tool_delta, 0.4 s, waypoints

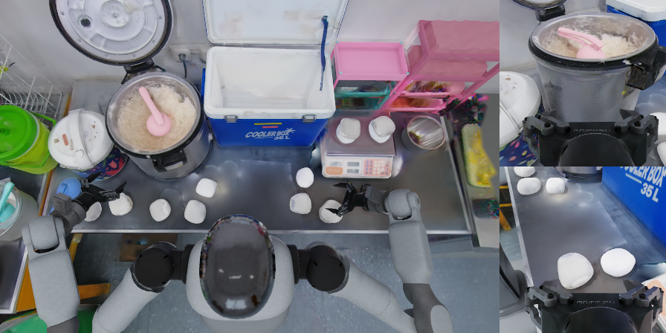R 340 1164 279, -60 75 27, 40 -1 92, 102. L -483 1023 318, 29 57 76, 93 2 -37, 102. Camera 1308, 1 94 33, 100 -1 0

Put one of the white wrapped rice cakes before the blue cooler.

R489468627520469470500
